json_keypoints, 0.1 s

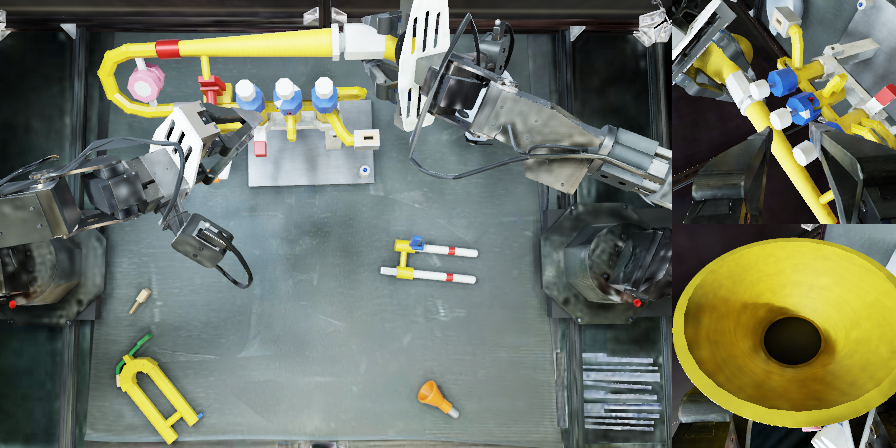R 278 -58 267, 61 45 -65, -72 -2 -69, 40. L 155 85 310, 44 -69 -57, -31 47 -82, 29. Camera 1 -5 857, 8 -2 -100, 0 -100 2
{"right": {"points": [204.2, -112.7, 345.4, 299.3, -57.7, 288.5, 256.0, -59.2, 246.5]}, "left": {"points": [101.2, 168.2, 378.0, 147.0, 96.6, 289.8, 162.2, 73.6, 329.8]}}

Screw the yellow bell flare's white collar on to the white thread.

{"right": {"points": [215.4, -111.2, 355.0, 285.5, -56.8, 273.7, 269.4, -57.3, 261.9]}, "left": {"points": [101.2, 168.1, 377.9, 146.9, 96.6, 289.5, 162.2, 73.4, 329.7]}}
